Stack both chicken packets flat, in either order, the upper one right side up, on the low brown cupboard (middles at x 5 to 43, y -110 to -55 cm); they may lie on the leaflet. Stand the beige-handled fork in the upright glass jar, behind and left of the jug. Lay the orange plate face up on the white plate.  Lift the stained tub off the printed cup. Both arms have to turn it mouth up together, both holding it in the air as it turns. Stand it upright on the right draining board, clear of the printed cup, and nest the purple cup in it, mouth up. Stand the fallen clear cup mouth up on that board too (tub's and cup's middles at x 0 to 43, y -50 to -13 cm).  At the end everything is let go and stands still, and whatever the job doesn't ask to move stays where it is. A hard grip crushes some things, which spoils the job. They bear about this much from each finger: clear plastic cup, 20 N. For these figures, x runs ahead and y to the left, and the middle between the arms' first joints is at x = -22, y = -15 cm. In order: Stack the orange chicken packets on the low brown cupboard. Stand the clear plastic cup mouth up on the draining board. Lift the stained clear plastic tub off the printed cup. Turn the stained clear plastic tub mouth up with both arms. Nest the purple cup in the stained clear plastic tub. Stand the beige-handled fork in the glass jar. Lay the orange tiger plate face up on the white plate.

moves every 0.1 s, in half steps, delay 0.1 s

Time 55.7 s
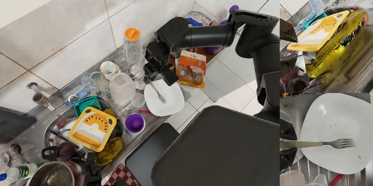C571 R511680329491600498424492435018e595597331 L435689235460562567470561426027e442594134

R409398528525460543490
R408396532527462541490
R412394534528462540490e493492504
R409392528527462535490e480496506
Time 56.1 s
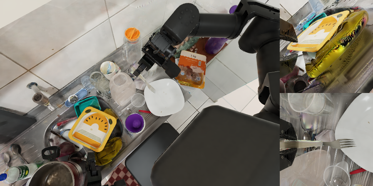C571 R493660334461592509450487414018e595592332 L435689235460562567470561426027e442594134

R407396517524462533490
R402398507524462530490
R402396504522464528490
R398398488515464527490
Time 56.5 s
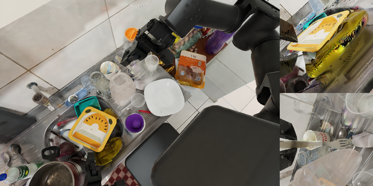C571 R475641338440579510477495403018e590591334 L435689235460562567470561426027e442594134

R395400483510466527490
R391408470507466527490
R391414461504464527490e434498501
R387428451500460525490e431502498
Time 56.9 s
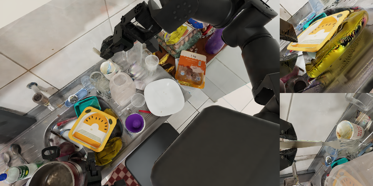C571 R454623334425566498503500400018e579589335 L435689235460562567470561426027e442594134

R384440449498458527490
R401500451497458523490
R418554457497460517490
R458598477497474508490
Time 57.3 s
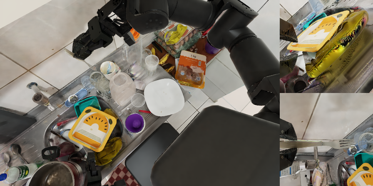C571 R433615325418551474532502405018e568591334 L435689235460562567470561426027e442594134

R486604489497486503490
R506596500499494499490
R511586500
R516580501
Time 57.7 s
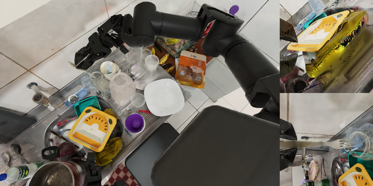C571 R430633324420549466541503409018e566598331 L435689235460562567470561426027e442594134

R518582504
R518582507
R517582506
R517582506
